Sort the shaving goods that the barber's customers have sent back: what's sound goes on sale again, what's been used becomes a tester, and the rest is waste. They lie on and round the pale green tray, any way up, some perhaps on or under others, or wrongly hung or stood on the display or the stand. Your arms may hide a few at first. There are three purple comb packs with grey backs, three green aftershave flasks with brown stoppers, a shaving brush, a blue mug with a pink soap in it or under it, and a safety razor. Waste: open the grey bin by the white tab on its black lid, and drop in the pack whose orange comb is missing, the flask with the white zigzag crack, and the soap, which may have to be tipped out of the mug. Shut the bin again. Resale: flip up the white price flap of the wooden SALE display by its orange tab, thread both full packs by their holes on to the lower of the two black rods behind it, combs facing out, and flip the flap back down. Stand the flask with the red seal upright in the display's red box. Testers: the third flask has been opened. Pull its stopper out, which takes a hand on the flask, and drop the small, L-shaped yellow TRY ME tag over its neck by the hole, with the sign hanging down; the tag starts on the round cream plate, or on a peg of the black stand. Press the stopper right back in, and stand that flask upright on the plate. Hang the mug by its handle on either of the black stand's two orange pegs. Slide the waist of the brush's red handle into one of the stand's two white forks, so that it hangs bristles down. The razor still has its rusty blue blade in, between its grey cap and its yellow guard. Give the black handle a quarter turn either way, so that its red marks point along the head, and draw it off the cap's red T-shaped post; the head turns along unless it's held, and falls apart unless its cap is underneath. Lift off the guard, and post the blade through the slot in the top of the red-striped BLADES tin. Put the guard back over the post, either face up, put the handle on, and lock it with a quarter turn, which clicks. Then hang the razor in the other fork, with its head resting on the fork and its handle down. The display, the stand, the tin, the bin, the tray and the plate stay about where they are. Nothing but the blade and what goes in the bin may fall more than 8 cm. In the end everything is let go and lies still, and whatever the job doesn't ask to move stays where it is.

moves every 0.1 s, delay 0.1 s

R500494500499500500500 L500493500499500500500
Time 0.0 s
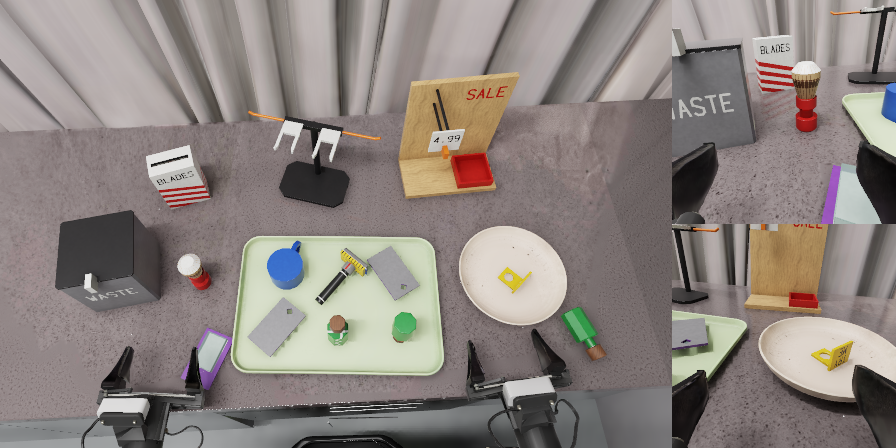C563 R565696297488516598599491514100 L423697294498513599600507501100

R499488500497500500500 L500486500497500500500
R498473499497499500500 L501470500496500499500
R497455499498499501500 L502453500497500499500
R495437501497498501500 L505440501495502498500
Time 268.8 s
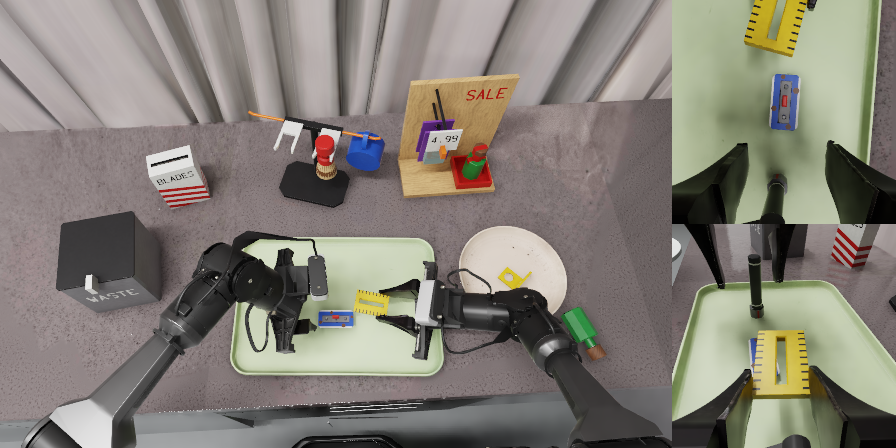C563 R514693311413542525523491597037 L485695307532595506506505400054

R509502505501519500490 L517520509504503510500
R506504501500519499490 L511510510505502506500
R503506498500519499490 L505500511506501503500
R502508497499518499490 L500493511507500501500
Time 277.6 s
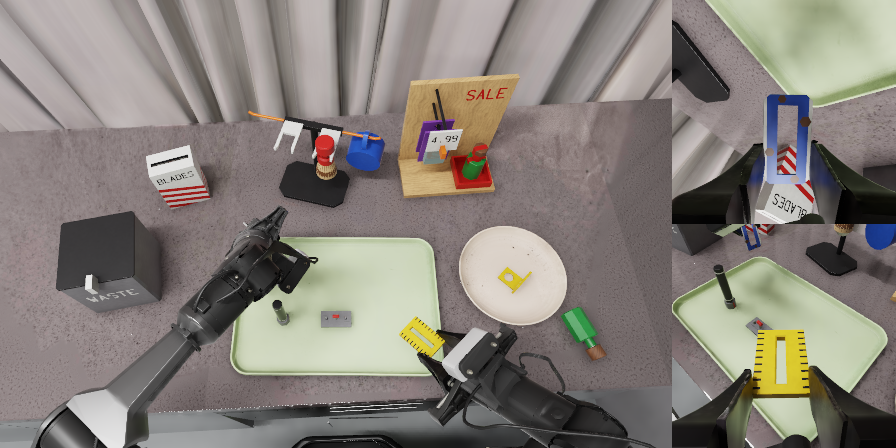C563 R530673289443559557571499571037 L456684340481577561433536435031

L463469530520513522490
L464468529519513523490
L464467529519514523490
L465468527518514524490
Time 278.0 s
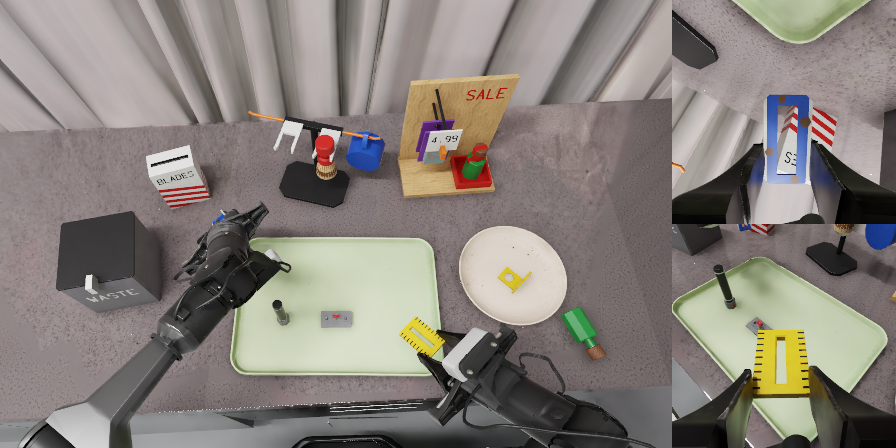C563 R530673289443559557571499571037 L445680345475565572421529446031

L465468526518514524490
L467469523516512523490
L471471520514511521490
L481475515511509516490
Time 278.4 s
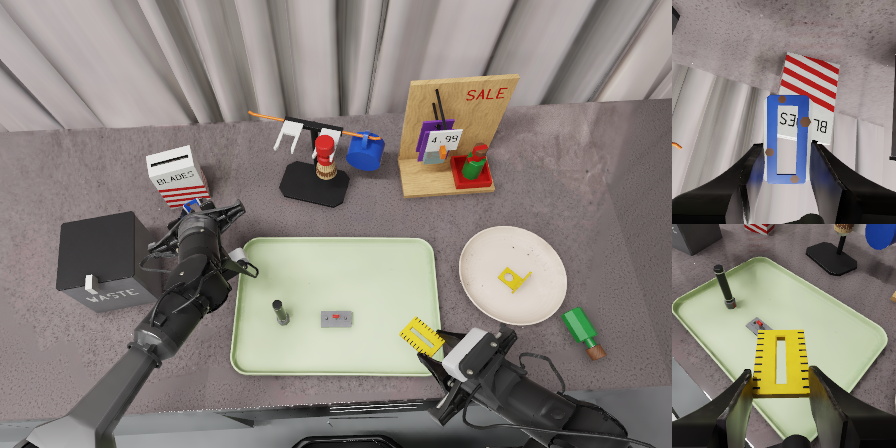C563 R530673289443559557571499571037 L433675350472551581411517459031

L484477513510508514490
L486478512509507513490
L489480510508506511490
L490481509507505510490
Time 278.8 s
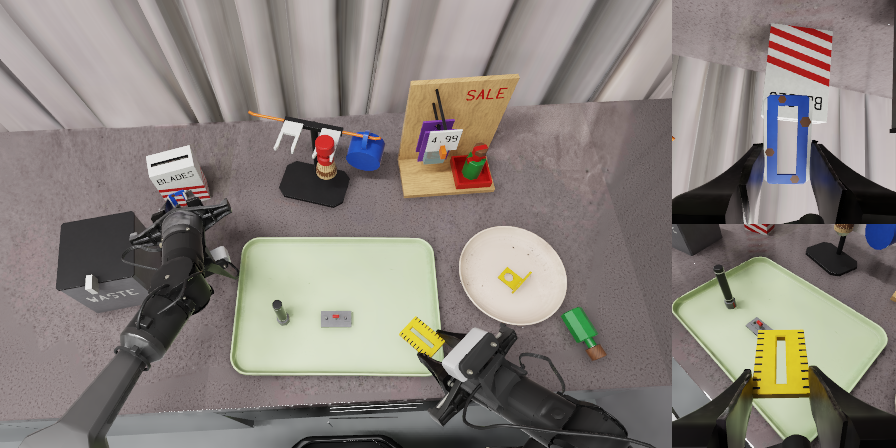C563 R530673289443559557571499571037 L428673353472543586407510465032

L490481509506505509490
L492482508506504508490
L493484509505503508490
L494485510505503507490
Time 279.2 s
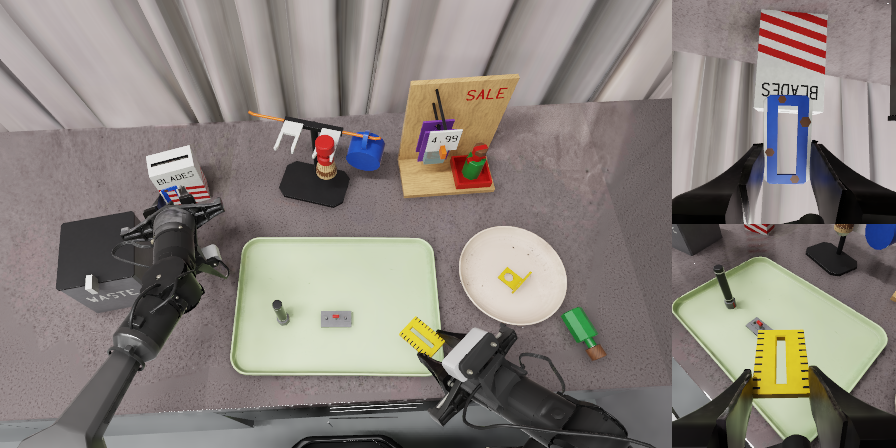C563 R530673289443559557571499571037 L425671354473540587406506468032

L494486511505502506490
L494486513504502506490
L496487513504502505490
L497488511504502505490
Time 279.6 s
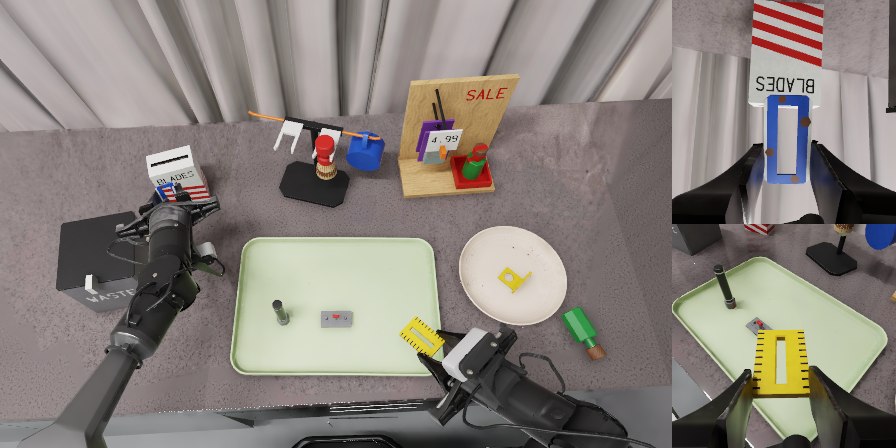C563 R530673289443559557571499571037 L423670356472539588405505468032

L499489509503502505490
L499489508503502505490
L499489508503502505490
L499489507503502504490
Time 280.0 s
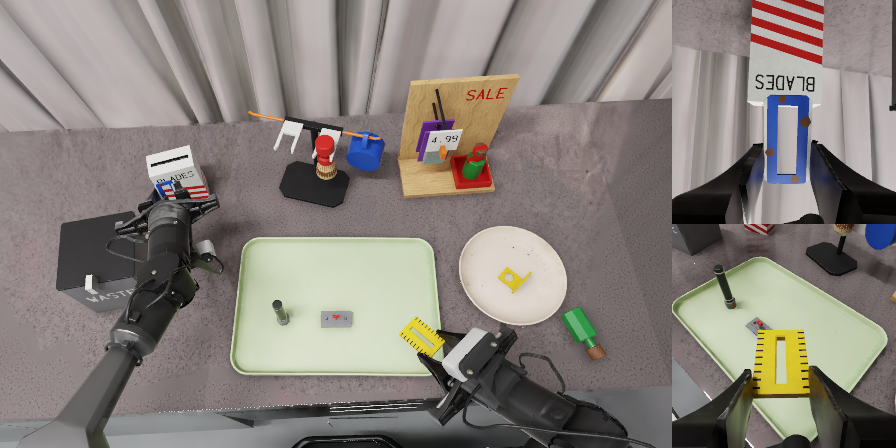C563 R530673289443559557571499571037 L423670356472538588405505468032

L499490506503501504490
L500493504502501503490
L500497502
hold
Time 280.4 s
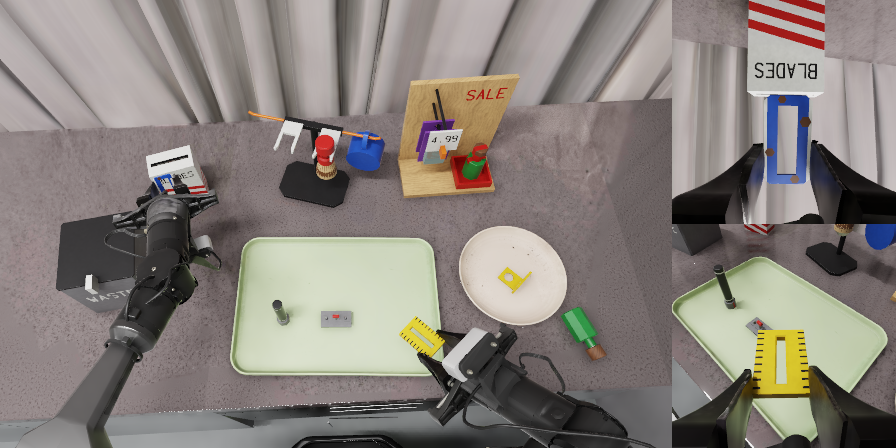C563 R530673289443559557571499571037 L423668358473535589405502470032

hold
hold
hold
L498497509500501500490
